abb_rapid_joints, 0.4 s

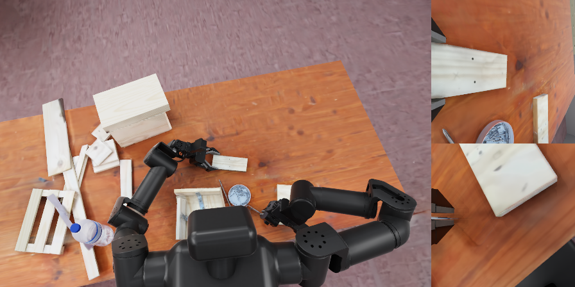R joints -59 -75 89 -146 83 -56 42, 190 -189 34, 17 20 -96, -79 61 -1, 9. L joints -33 22 -42 -75 1 7 -72, 440 -9 18, -15 -81 -57, -98 19 -1, 64. Camera -10 0 1226, 41 -1 -91, -7 -100 -2
T_ROB_R: MoveAbsJ [-58.7,-74.8,89.5,-146.2,82.8,-55.8,42.0], vmax, fine, tool0;
T_ROB_R: g_MoveTo 8.6;
T_ROB_L: MoveAbsJ [-33.4,22.0,-41.5,-74.6,1.0,7.2,-71.9], vmax, fine, tool0;
T_ROB_L: g_MoveTo 64.1;

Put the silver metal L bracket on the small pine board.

T_ROB_R: MoveAbsJ [-57.2,-73.9,90.6,-144.8,85.1,-54.6,41.4], vmax, fine, tool0;
T_ROB_R: g_MoveTo 0.0;
T_ROB_L: g_MoveTo 23.5;
